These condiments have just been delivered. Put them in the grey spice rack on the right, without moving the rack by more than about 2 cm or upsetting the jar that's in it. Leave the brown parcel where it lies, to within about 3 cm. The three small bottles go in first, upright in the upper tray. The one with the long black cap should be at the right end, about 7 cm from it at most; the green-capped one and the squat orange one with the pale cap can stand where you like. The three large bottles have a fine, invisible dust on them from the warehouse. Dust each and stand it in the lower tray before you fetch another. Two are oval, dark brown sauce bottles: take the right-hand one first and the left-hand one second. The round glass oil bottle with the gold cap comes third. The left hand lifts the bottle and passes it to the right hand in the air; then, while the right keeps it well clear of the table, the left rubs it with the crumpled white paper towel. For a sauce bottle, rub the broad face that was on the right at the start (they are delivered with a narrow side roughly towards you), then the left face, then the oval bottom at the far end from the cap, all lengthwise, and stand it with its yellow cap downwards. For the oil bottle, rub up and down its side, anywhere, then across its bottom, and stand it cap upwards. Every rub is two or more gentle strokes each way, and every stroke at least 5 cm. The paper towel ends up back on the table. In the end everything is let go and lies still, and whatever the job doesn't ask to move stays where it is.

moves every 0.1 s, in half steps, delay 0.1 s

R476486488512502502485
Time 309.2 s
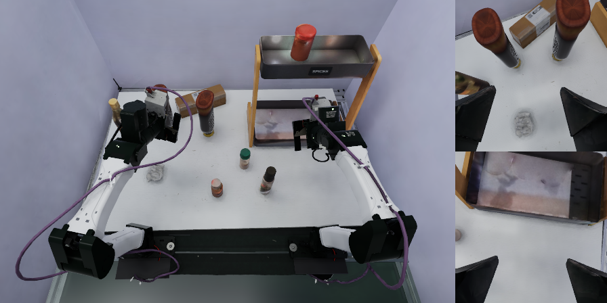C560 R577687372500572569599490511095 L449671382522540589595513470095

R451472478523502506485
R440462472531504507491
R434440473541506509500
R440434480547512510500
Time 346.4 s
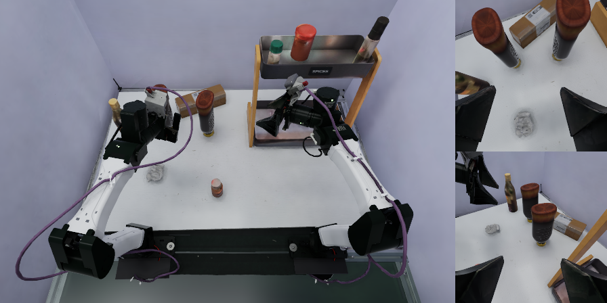C560 R530656376412515546546502589080 L449671382522540589595513470095

R462554461508466501500
R457568452506464501500
R464556460504468501500
R466554460506468503500
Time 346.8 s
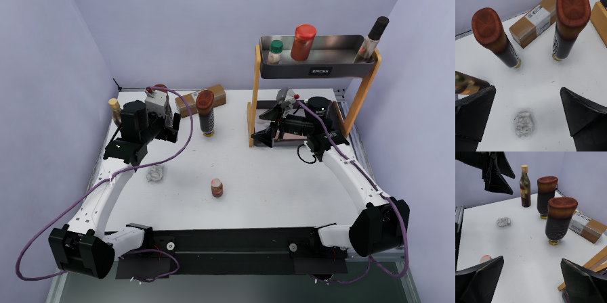C560 R524666370407516532533502594080 L449671382522540589595513470095

R464556460506466503500
R459572453504464503500
R466564460502468502500
R466568462502468502500
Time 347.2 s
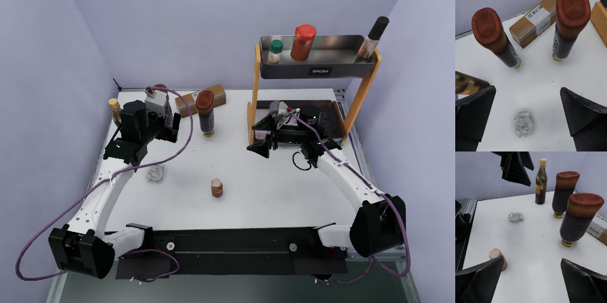C560 R519674363403515520521500598080 L449671382522540589595513470095

R466572462500468502500
R461584455498464502500
R466572460498470502500
R468572460500470502500
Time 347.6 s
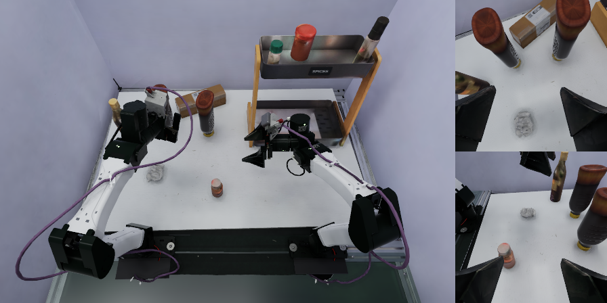C560 R514684358402515508508501600080 L449671382522540589595513470095

R469572456500468502500
R465580452499466504500
R471574457497470504500
R476566460497472504500
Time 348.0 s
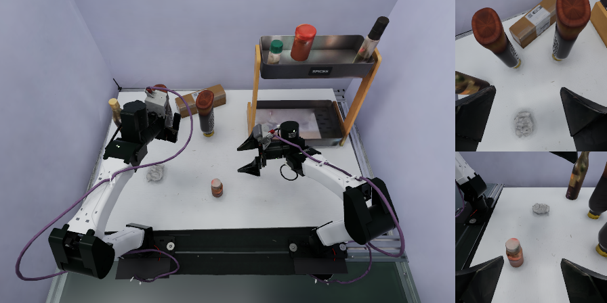C560 R510693352401516496497501600080 L449671382522540589595513470095

R479550466499476504500
R481546466499476504500
R483546467497478504500
R487544469496480501500
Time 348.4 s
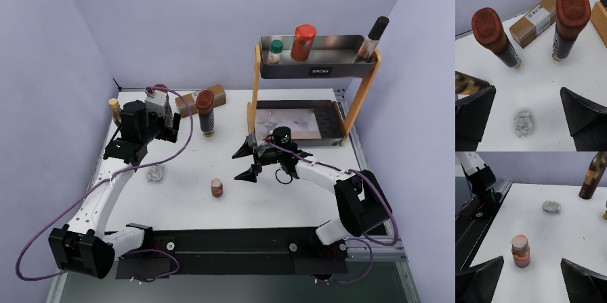C560 R507698350402515490490500599080 L449671382522540589595513470095

R490538472496484501500
R492536474496484501500
R494534475493486503500
R494536475491486503500
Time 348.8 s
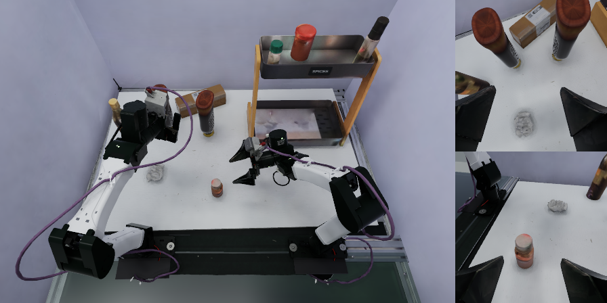C560 R505701348402516486485498599080 L449671382522540589595513470095

R494536475492486501500
R496530477492486501500
R497524479492488501500
R501522482491490503500
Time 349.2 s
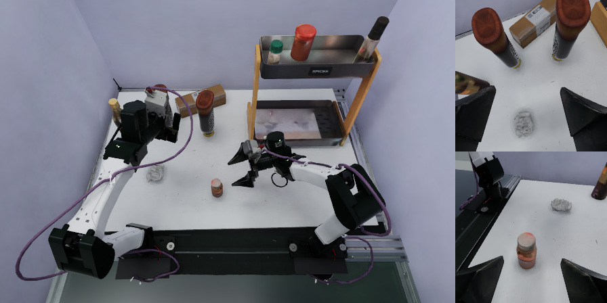C560 R504703346403516483483498598080 L449671382522540589595513470095

R501520484491490503500
R501520482492490501500
R501522482490490500500
R501520482490492500500
